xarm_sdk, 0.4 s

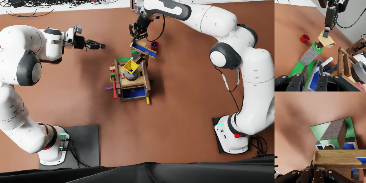R 528 20 207, -37 49 -79, -31 -87 -39, 4. L 505 205 201, 1 -92 -39, -74 -26 61, 27. Camera -165 28 1171, 35 -1 -94, -6 -100 -1
right.set_servo_cartesian([528.3, 19.7, 206.6, -154.1, 28.0, -7.1])
right.set_gripper_position(39)
left.set_servo_cartesian([505.1, 205.1, 201.4, 122.3, -43.5, -23.1])
left.set_gripper_position(258)

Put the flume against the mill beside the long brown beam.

right.set_servo_cartesian([527.9, 20.5, 194.3, -154.1, 28.0, -7.2])
right.set_gripper_position(2)
left.set_servo_cartesian([505.0, 205.1, 201.4, 122.2, -43.5, -23.0])
left.set_gripper_position(256)
